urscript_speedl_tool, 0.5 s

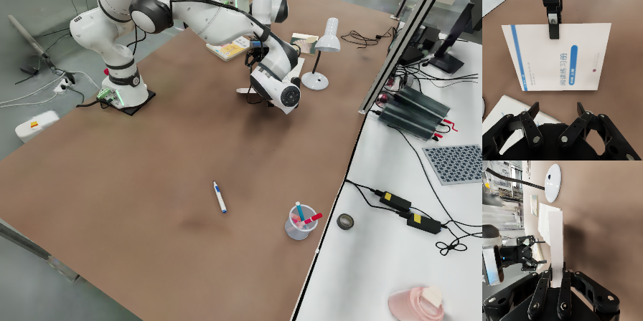R 162 758 953, -8 59 80, 5 81 -59, 23. L 140 795 1116, 4 91 -42, -100 0 -9, 88. Camera 862, 5 80 59, 100 -6 0

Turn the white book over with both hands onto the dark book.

speedl(in_tool([-0.002, 0.002, 0.000, -0.01, 0.00, 0.00]), a=5) # right
rq_move(254) # right
speedl(in_tool([-0.001, 0.002, -0.004, 0.00, 0.00, 0.02]), a=5) # left
rq_move(0) # left
